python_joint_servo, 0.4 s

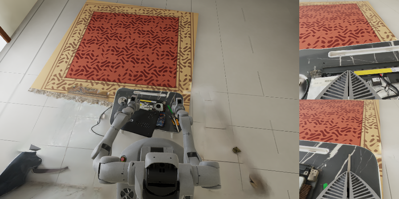R joints -42 1 -6 -95 1 -57 -2, 667 -157 43, 73 7 -69, 9 -100 0, 1. L joints 36 29 24 -94 -43 45 17, 674 175 52, 73 -15 -66, -20 -98 0, 0. Camera -107 45 1423, 50 2 -87, 4 -100 0
right.servo_j([-0.728, 0.019, -0.113, -1.660, 0.017, -0.987, -0.033])
right.gripper.move(0.001)
left.servo_j([0.627, 0.501, 0.424, -1.635, -0.747, 0.785, 0.290])
left.gripper.move(0.000)

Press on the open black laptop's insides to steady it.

right.servo_j([-0.723, 0.024, -0.116, -1.681, 0.015, -1.010, -0.038])
right.gripper.move(0.000)
